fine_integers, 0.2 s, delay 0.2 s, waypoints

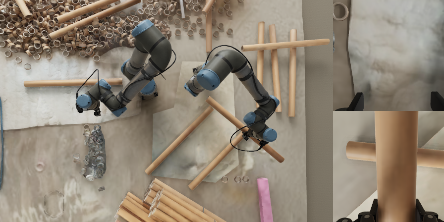R -462 -360 169, 1 0 -100, -59 81 0, 46. L -41 562 155, 0 0 -100, 100 -8 0, 87. Camera -211 247 1663, 1 -7 -100, -25 -96 7
-46172,-36014,16898,-9626,29763,11,4610,-4079,56189,15472,23089,21238,23,8731

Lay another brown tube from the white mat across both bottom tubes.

-47193,-30087,15934,-8736,30090,46,631,2130,60997,14989,23747,20545,109,8748
